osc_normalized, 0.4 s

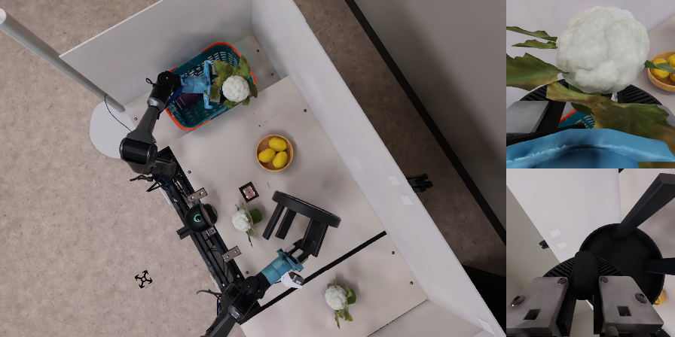R 329 -227 404, 98 10 -15, -17 30 -94, 16. L 382 388 378, 83 -36 -43, -51 -81 -30, 58. Camera 226 -17 1597, 6 9 -99, 86 -51 0

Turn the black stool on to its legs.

[-0.024, -0.092, -0.266, 0.388, 0.094, -0.193, 1.00, 0.000, 0.000, 0.000, 0.000, 0.000, 0.000, 0.63]
